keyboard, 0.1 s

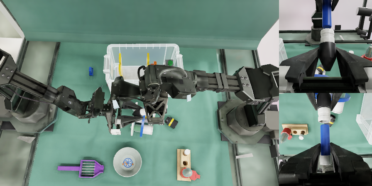R 67 637 228, 13 99 0, 2 0 100, 16. L 9 702 229, 100 -2 -4, -4 0 -100, 25. Camera 924, 1 92 40, 100 -1 0

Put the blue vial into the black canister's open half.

R> x16 L> x25
